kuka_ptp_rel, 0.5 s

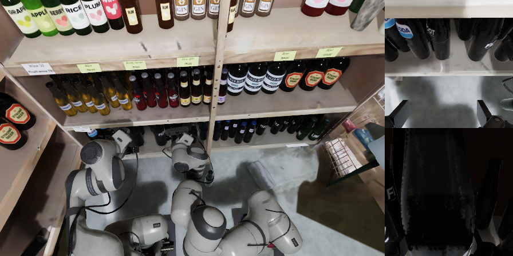R joints -67 -61 104 -136 -3 198 71, 560 105 159, 90 6 -42, 6 -100 0, 77. L joints 6 -62 5 -161 1 125 9, 347 342 333, 46 1 -89, 0 -100 -1, 88. Camera -94 37 1191, 53 -2 -85, -8 -100 -2

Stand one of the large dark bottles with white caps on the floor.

R: PTP_REL {A1 14.97, A2 0.12, A3 -3.51, A4 -9.89, A5 2.57, A6 0.22, A7 0.31}
R: GRIP(36.6)
